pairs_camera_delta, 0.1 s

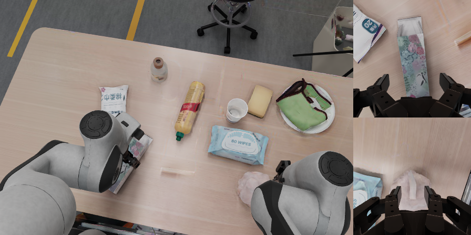R 304 211 844, 0 35 94, -1 94 -35, 40. L -175 120 914, -1 32 95, 79 59 -19, 85. Camera 1010, 0 -34 -94

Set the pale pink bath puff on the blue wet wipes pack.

R: position x=-1 y=-1 z=-1 rotation rx=+0.1 ry=+0.0 rz=+0.0 grip=-1 | L: position x=+3 y=+11 z=+21 rotation rx=-1.1 ry=-0.9 rz=-3.4
